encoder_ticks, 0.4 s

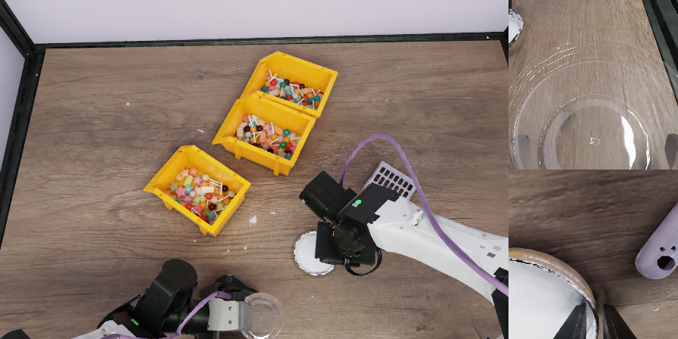R joints 41 102 62 -49 0 50, 227 -106 16, 0 0 -100, -17 -99 0, 10. L joints -40 79 7 32 44 29, 116 60 25, -3 -88 -48, -100 2 3, 82. Camera 32 59 849, 41 -1 -91, -3 -100 0
2516,3209,2753,1489,2048,2620,10,1591,2952,2123,2416,2549,2375,82

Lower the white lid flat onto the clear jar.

2518,3193,2773,1455,2048,2619,0,1591,2952,2123,2416,2549,2375,77
